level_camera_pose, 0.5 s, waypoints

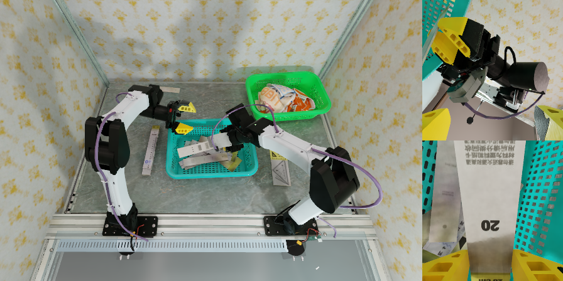R 56 741 420, -41 86 30, -28 -44 85, 34. L -71 635 452, 98 11 -19, 19 -83 52, 66. Camera 855, 0 87 50, 100 0 0
R514685355459586530472456585034 L482659363598511481519417552066

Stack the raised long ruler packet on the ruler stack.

R508675361427553542490430570029 L482659363598511481519417552065
